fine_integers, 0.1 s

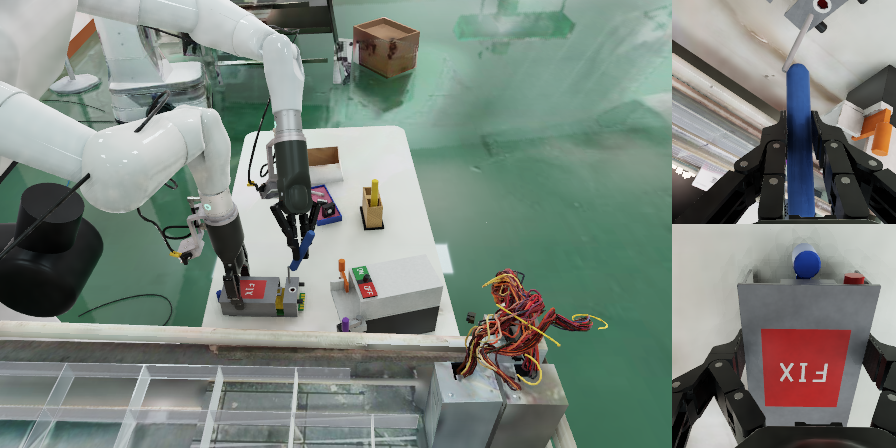R 355 -54 31, 6 1 -100, -4 100 1, 80. L 494 -51 161, 13 -65 -75, 74 57 -37, 18. Camera 623 -801 876, -5 77 -64, 100 6 -1
35525,-5395,3130,-578,30797,141,8002,49369,-5106,16137,10048,24170,-8228,1812

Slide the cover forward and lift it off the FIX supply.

35581,-5539,4938,-602,30874,119,6946,50921,-2672,15992,9977,24015,-7996,0
